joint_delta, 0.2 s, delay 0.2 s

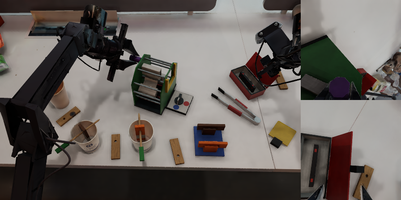R joints -4 120 108 -40 -4 -35, 556 -323 130, 59 3 -80, 44 -84 30, 38. L joints -11 140 139 -53 29 -81, 570 97 128, 37 -59 -72, 74 -29 61, 18. Camera 8 8 711, 57 5 -82, 4 -100 -4

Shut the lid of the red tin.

R506538558474543514499 L499506510491500499488
